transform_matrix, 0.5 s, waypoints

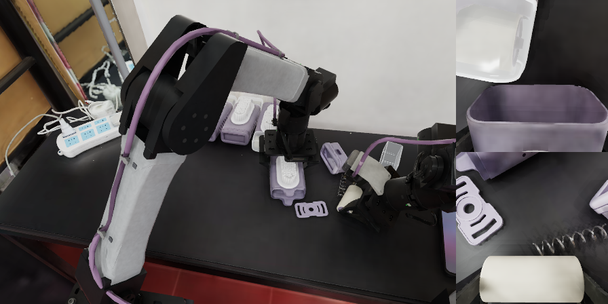R 272 -159 18, 29 57 -77, 89 -46 0, 61. L 349 -21 22, 9 2 -100, 10 -99 -1, 72. Camera -81 0 562, 64 17 -75, 16 -98 -8
right matrix: 0.358 0.887 0.292 0.272 0.683 -0.462 0.565 -0.159 0.636 -0.003 -0.772 0.018; gripper: 0.061
left matrix: 0.991 0.101 0.085 0.349 0.100 -0.995 0.020 -0.021 0.087 -0.011 -0.996 0.022; gripper: 0.072

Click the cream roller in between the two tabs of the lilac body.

right matrix: 0.368 0.870 0.328 0.272 0.668 -0.493 0.558 -0.162 0.647 0.014 -0.762 0.031; gripper: 0.021
left matrix: 0.986 0.141 0.083 0.351 0.141 -0.990 0.004 -0.022 0.083 0.008 -0.997 0.038; gripper: 0.031
